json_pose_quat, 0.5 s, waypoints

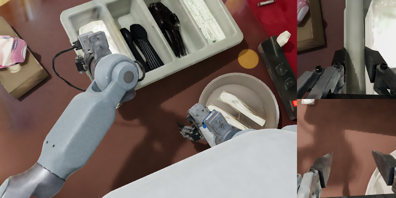R 247 -166 99, 55 20 -81, 34 -94 0, 60. L 522 43 173, 57 20 -79, 7 -98 -20, 23. Camera 102 19 1191, 21 -9 -97, -40 -92 0
{"right": {"position": [0.247, -0.166, 0.099], "rotation": [0.053, -0.937, -0.163, -0.305], "gripper": 0.060}, "left": {"position": [0.522, 0.043, 0.173], "rotation": [0.106, -0.947, -0.001, -0.302], "gripper": 0.023}}

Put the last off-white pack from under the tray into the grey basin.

{"right": {"position": [0.341, -0.011, 0.065], "rotation": [0.035, -0.907, -0.066, -0.413]}, "left": {"gripper": 0.000}}
